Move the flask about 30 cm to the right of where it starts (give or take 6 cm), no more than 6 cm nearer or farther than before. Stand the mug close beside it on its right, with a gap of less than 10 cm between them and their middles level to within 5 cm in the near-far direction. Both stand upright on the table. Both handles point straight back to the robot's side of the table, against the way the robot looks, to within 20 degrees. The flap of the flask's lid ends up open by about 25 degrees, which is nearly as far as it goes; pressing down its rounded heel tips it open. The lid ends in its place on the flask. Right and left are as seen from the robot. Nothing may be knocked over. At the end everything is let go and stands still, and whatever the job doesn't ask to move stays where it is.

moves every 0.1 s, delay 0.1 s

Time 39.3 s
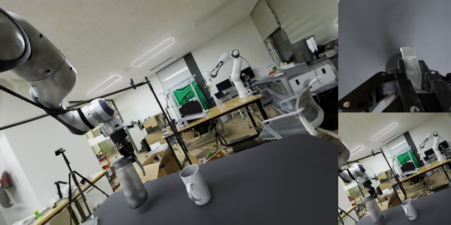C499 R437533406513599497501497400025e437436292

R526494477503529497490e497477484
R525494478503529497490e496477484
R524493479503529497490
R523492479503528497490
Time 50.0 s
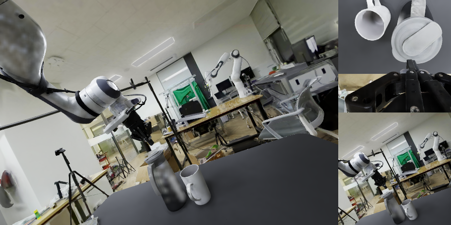C499 R468522390522597510411516543000e432415275

R505500504
R504500503
R504500503
R503500502
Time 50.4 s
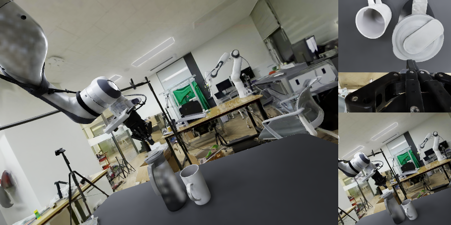C499 R469522391523597511411517543000e432416275

R502500500
R502500499
R502500499
R502499499
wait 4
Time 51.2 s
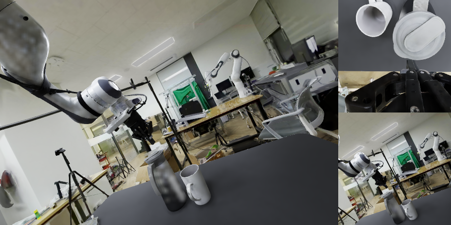C499 R470521392524597511411517543000e432416276

hold
hold
hold
hold
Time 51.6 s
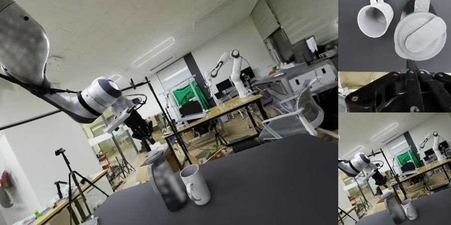C499 R470521392524597510411518543000e432416276

hold
R501508497
R502516495
R502522494
R501525495
R500521497
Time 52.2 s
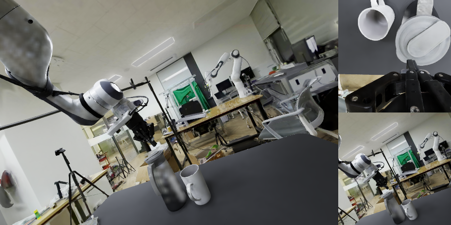C499 R471525391524597508412519543000e433417277

R499517498
R498512499
R498510499
R498509500
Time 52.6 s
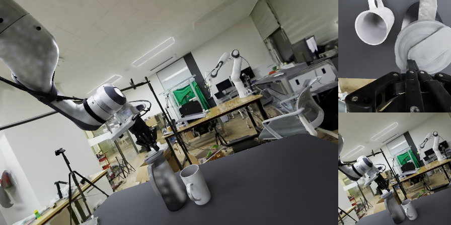C499 R471530390524597507412519543000e434419278

R498510499
R498508499
R498506499
R497495499
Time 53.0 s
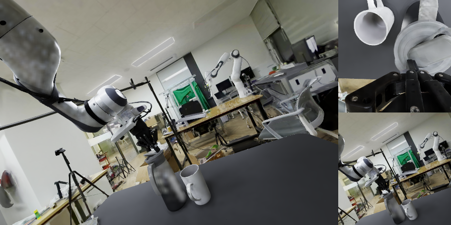C499 R471532390524597508412519543000e434419279

R498486498
R497466497
R497446496
R493434487
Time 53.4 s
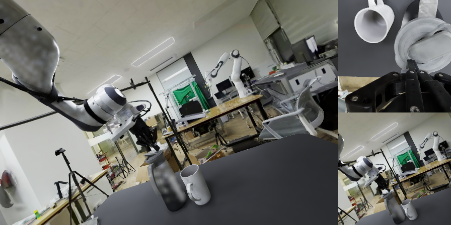C499 R471529391525596509412519543000e433418278

R488429477
R485443472499498502540
R485458469499498502540
R488478472498498502540
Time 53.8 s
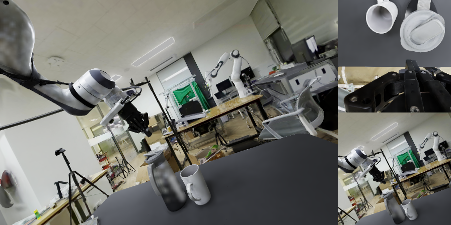C499 R470510389527596511412519544008e429412271

R492491478498498503540
R494498483498498503540
R495500487499498503540
R495499489499498503540
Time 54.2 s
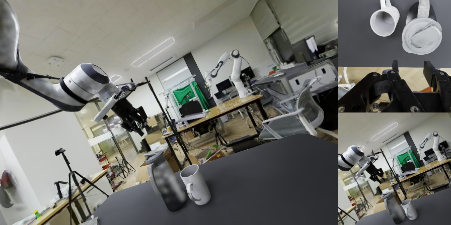C499 R469507386527596510412520544047e427409267

R495497491500498503536
R495496492500498503526
R495496492500498503516
R495496492500498503506
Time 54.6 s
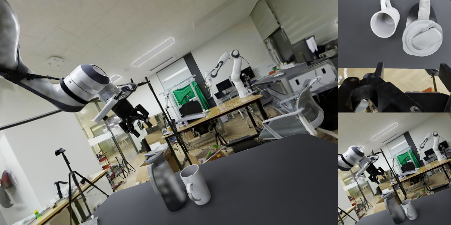C499 R469507385527596509412520544085e427409267

R495496492500498503500
R495496492500498503500
R496496492
R497496494
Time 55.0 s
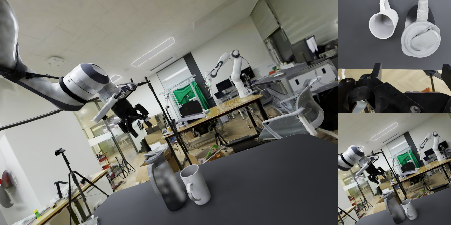C499 R468507384525596509412519543088e427409267

R498498497
R498500499
hold
hold
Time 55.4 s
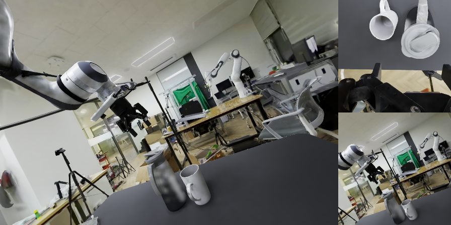C499 R468506383525596510411518542088e427408265

hold
hold
hold
hold
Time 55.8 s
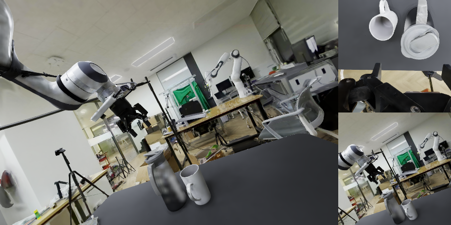C499 R467506383524597509411518542088e427408265

hold
hold
hold
hold
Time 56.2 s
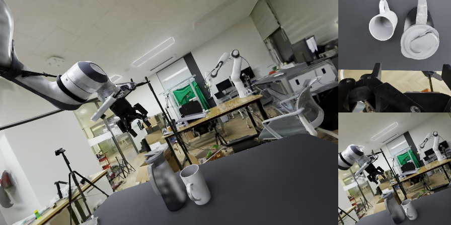C499 R467506383524597509411518542088e427408265

hold
hold
hold
hold
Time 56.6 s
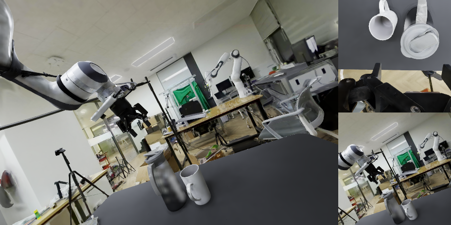C499 R467506383524597510411518542088e427408265

done
